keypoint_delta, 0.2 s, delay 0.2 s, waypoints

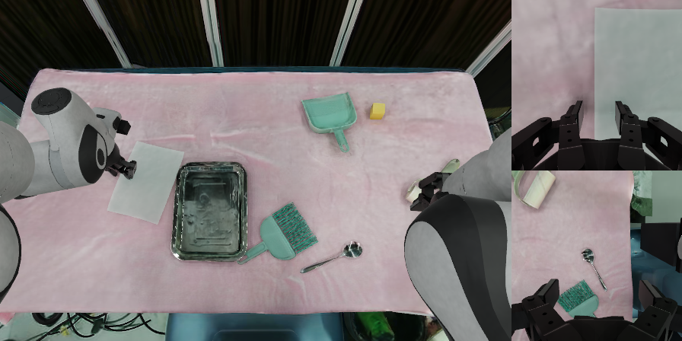R 260 533 113, 0 100 -4, -8 -4 -100, 85. L -367 813 342, -1 100 0, 97 0 -24, 35. Camera 833, -1 92 39, 100 1 0

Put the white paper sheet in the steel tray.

L500503499491500503509500500
